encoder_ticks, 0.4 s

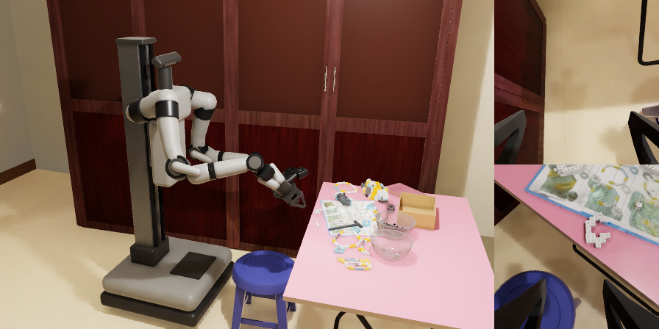R joints -19 20 -18 -97 4 52 -34, 642 -90 45, 52 48 -71, 68 -73 0, 49. L joints 21 16 4 -117 -3 45 -2, 518 279 -88, 73 14 -67, 1 -98 -20, 89. Torso joints 400. Base. Camera 1026 -1751 820, -32 88 -34, 94 34 0
1829,2279,1839,940,2096,2635,1660,49,2289,2227,2088,716,2019,2563,2030,89,400,0,0,2048

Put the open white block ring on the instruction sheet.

1829,2279,1839,940,2096,2635,1660,48,2289,2227,2088,716,2019,2562,2030,89,400,19,4,2048
